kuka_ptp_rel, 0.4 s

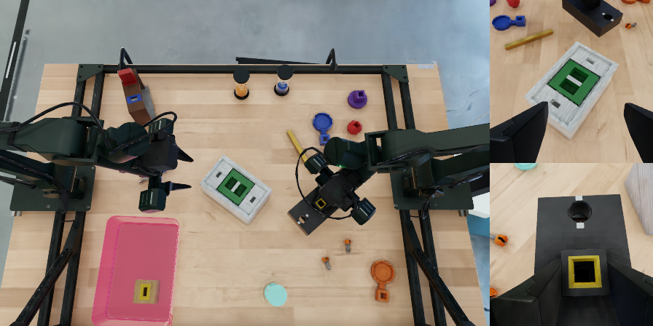R joints 1 66 37 -30 -23 -36, -61 -189 103, -38 46 -80, 77 64 1, 28. L joints -2 67 59 -36 0 -1, -18 120 224, -2 -72 -70, -100 3 0, 55. Camera -226 -8 932, 31 0 -95, 0 -100 -1

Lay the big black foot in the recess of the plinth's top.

R: PTP_REL {A1 0.95, A2 -2.94, A3 7.02, A4 -5.82, A5 5.82, A6 10.75}
R: GRIP(0.0)
L: GRIP(55.0)
